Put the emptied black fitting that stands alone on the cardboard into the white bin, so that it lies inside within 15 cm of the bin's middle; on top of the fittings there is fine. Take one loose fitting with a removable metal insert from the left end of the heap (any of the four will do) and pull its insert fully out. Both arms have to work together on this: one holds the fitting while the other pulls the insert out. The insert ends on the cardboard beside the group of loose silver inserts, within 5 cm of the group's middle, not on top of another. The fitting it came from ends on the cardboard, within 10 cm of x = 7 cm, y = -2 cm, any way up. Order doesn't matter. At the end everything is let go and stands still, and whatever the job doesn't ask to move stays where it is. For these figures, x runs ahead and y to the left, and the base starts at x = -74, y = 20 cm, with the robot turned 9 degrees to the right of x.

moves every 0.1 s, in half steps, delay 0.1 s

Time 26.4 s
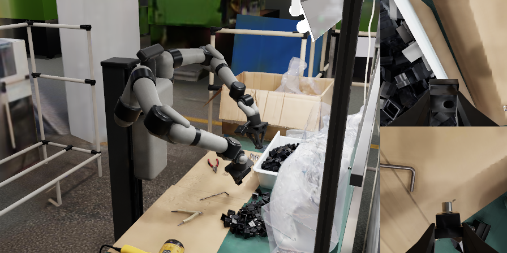C520 R546696628506588548576465555024e472612573 L574675669522597490437522574022e518592744

R497492508513516506490 L526490501496502495490
R497492508513514506490 L526492501
R498492507513514506490 L528492500499502496490
R499492509513514506490 L527494498498502494490
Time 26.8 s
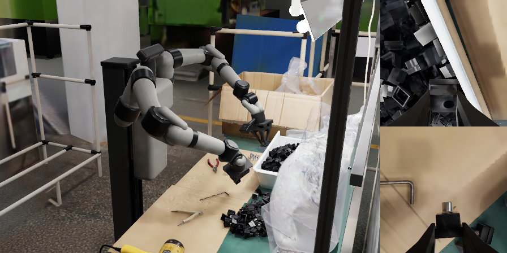C520 R545696629506584553582466545024e470613572 L579674669525596488438525574022e519592744

R499492509513514506490 L526496494496504495490
R499492509513514506490 L528496496497504497490
R501494504508510503490 L518498497
R500494504508510503490 L516500496497502497490
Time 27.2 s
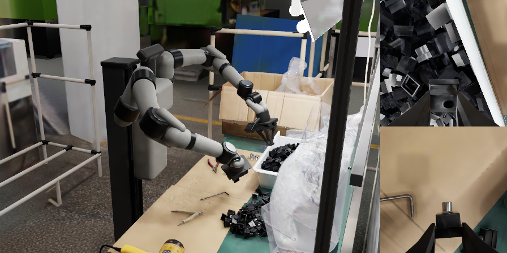C520 R544695631506580560588468534024e469614571 L585673670528595487439528574022e520593744

R498492507510512505490 L520500497
R497492508513514506490 L529498497499502496490
R498494505511514506490 L529498497498502494490
R500496504508510503490 L517502494
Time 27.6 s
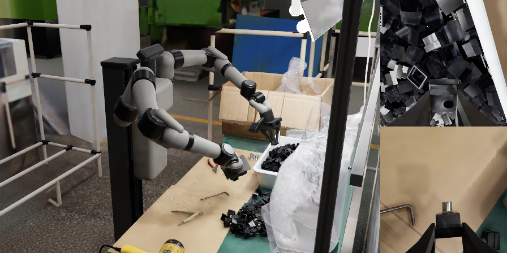C520 R543694632507576565592470525024e467614571 L590672670531594486440531574022e521594743

R498494507508510503490 L518502495
R497494508511512506490 L524500495497504497490
R494496507514512508490 L529498497496502495490
R494498507512514508490 L527502498
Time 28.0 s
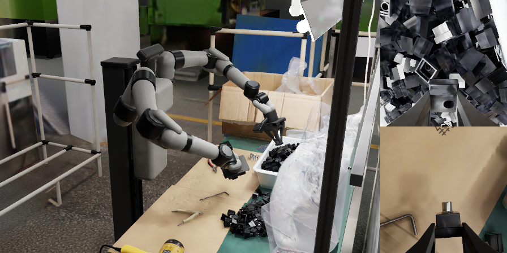C520 R542693634509572569595472517024e466615570 L595673670533593485441533574022e522595742

R498496505508510503490 L518502495499502498490
R498494505508510503490 L517502494499504496490
R496494506511512506490 L522502496497504497490
R494496507512514508490 L529502497497502497490
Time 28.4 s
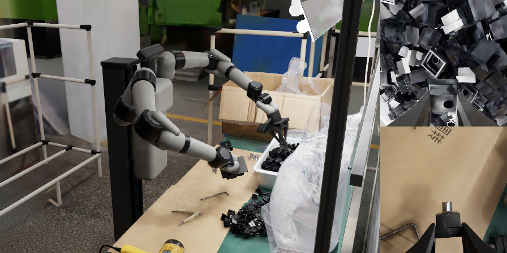C520 R542693635511568573597476508024e464615570 L600673670535592484442535574022e524597741

R494498507511514506490 L529500497496502495490
R496498506508510503490 L517502494
R496496506508510505490 L518504495
R496494506511512506490 L524504495499502498490
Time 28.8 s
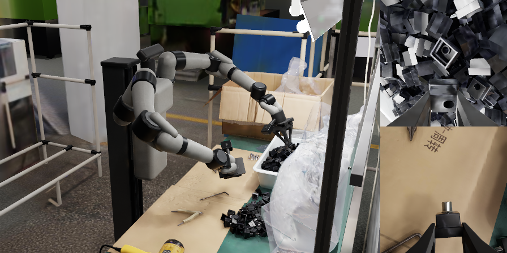C520 R541692636514563576598480499024e463616569 L605673671537591482443538573022e526599739

R494496507511514506490 L526504494
R493500505509512507490 L519506495497502499490
R496498506508510505490 L518504495
R499496503508510503490 L516506496
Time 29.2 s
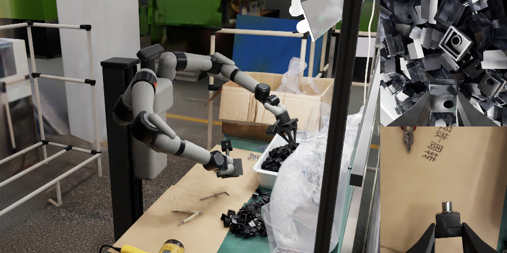C520 R539692637516559579598486490024e461616568 L610674671539590482444539573022e527601737

R497496503508510503490 L515506494
R497498503506508504490 L510508494
R497498503506508504490 L511508496497504499490
R498498505506508504490 L509506496
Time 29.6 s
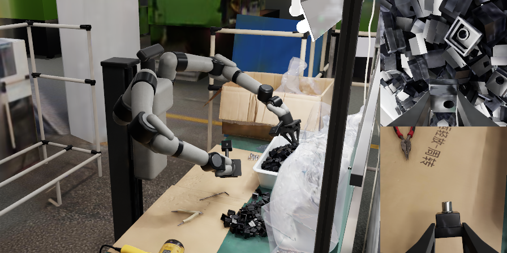C520 R539691638519555581598489484024e460617568 L614675671539590481444539573022e529603736

R497498503506506504490 L509506496
R496498501505506502490 L509504495
R498498501503506503490 L509502495
R499498503503506503490 L507504495
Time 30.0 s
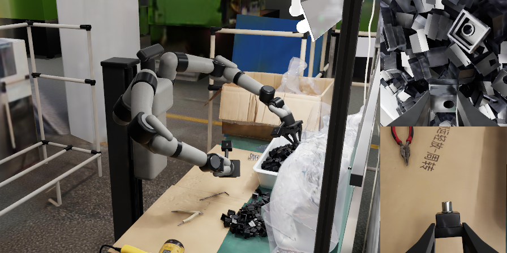C520 R538691639521553582598492480024e459617568 L616677671539590481445540573022e530604735

L505504496
R497498503505506502490 L504504494
R497498503505508502490 L507502495
R497498503505506502490 L509502495
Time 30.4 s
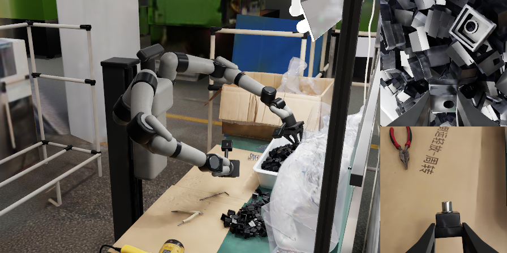C520 R538691639522551583597494477024e459617568 L617677671539590481445540573022e530605734

R499498503506506504490 L507504495
R499496503506508504490 L507506495
R499496503505508502490 L507506495
R497496503505506502490 L507504495
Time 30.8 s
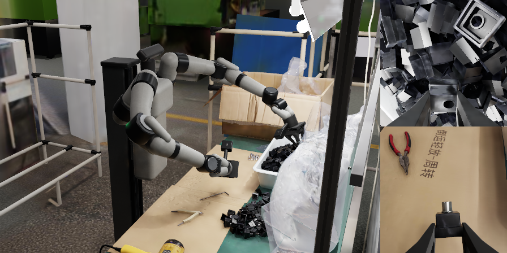C520 R538690640524549584596498474024e458618568 L619678671539590481445540573022e531606733

L502502495
L499500496
L498498494
L499498496
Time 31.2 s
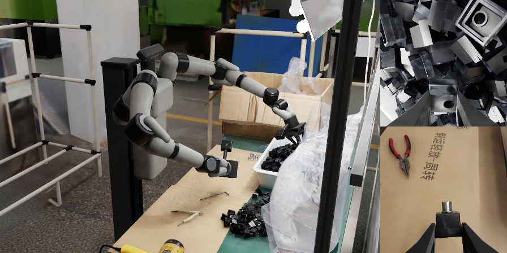C520 R537690640525548584596499472024e457618568 L620679671539590481445540573022e532607732

hold
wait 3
L500504500
L500506500
L500508500
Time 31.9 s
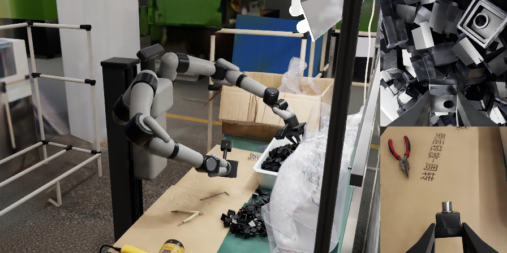C520 R537690640526548584596499471024e457618567 L620679671539590480445540574022e532607732

L500510500
L500512500
L499510498
L499510498
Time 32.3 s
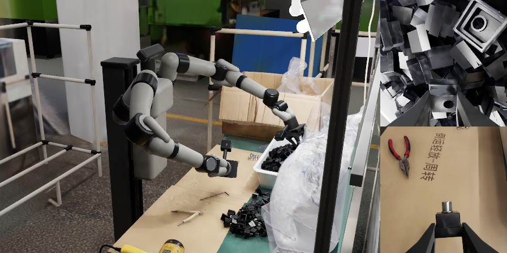C520 R537690640526548584596499471024e457618567 L620680671539590480446540574022e532608732

L500510500
L500512500
L501512502
L501514502
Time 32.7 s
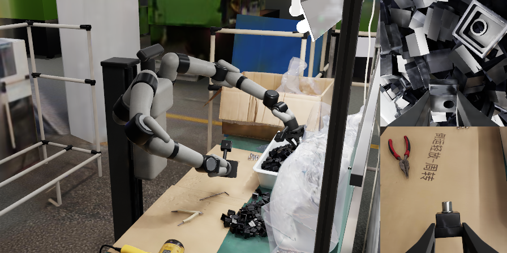C520 R537690640526548584596499471024e457618567 L620682670539590479446541574022e532608732

L501516502
L500518504
L498516505
L500500500500500500490
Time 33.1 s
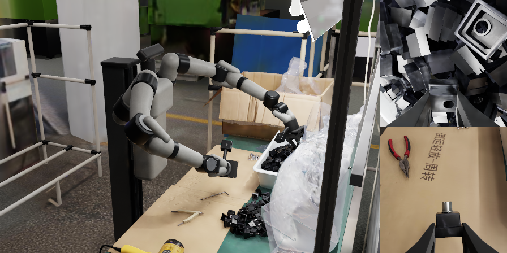C520 R537690640526548584596499471024e457618567 L620682670540589479446541573022e532609732

hold
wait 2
L498502501500500500514
L498502501500500500514
L501502502500500500512
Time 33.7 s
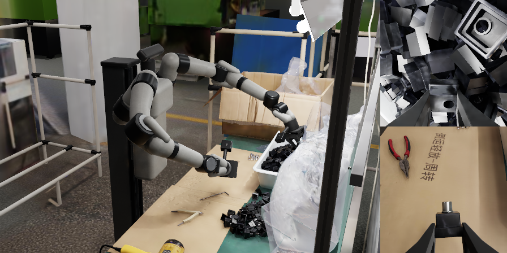C520 R537690640526548584596499471024e457618567 L621682670540589479446542573027e532609732

L499504503
hold
hold
hold
L493478505
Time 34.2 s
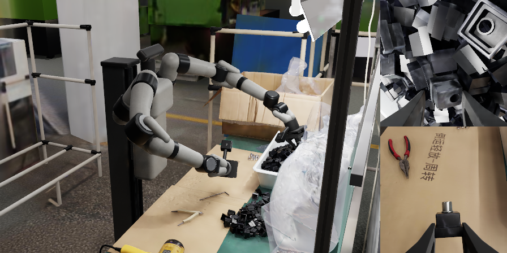C520 R537690640526548584596499471024e457618567 L621682670541589478447542573033e532609732

L488454507
L482454505498502501494
L484462504495504498494
L479476502493506498500
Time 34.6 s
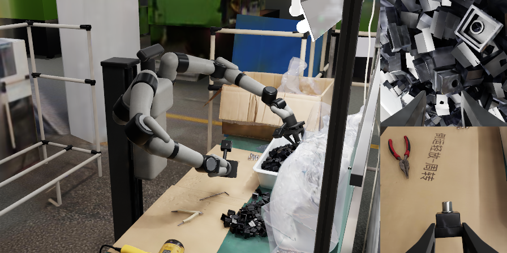C520 R537690640526548584596499471024e457618567 L617677670539589478448542574029e530605735

L476482499493508498500
L478478498492508497500
L489478498492506497500
L487484499493506498500
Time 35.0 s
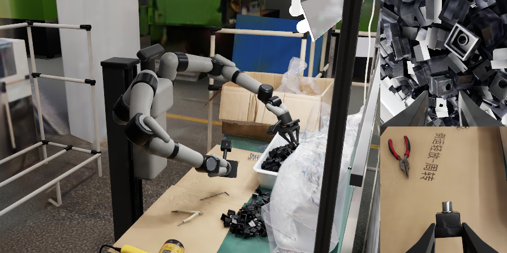C520 R537690640526548584596499471024e457618567 L612675670538588472452544575027e528603739

L479488495491508499500
L474490493490508497500
L474490495490508497500
L474492495491508499500
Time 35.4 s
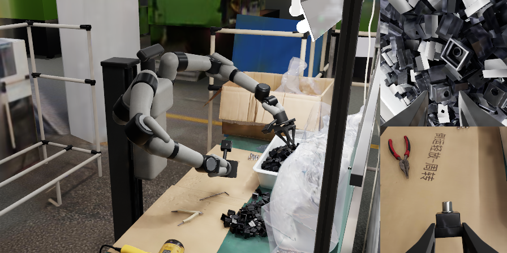C520 R537690640526548584596499471024e457618567 L607674669536587466456548576027e525602741

L477490496491510499500
L486492497493506498500
L484492498493506498500
L477494496492508497500
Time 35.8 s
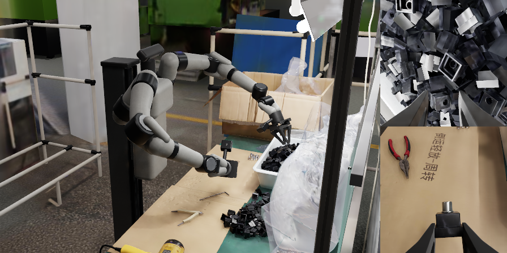C520 R537690640526548584596499471024e457618567 L602674668534585460461551576027e523601744

L472494494490510497500
L473494497491508499500
L476494499493508498500
L475496497493510498500
